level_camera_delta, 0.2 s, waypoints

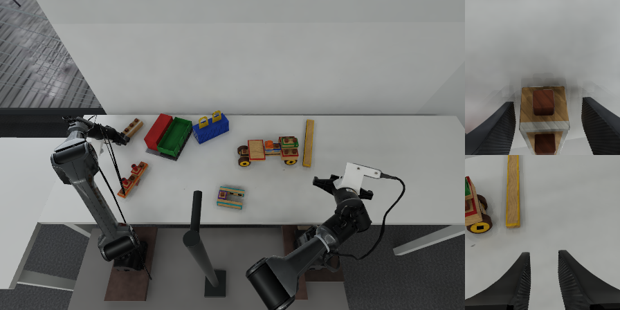R 335 692 355, 22 63 74, 96 0 -28, 23. L -486 866 655, 25 85 47, -88 0 47, 53. Camera 889, 0 84 54, 100 0 0

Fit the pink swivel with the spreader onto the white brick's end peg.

R500500500500500500499 L502498501501501501460
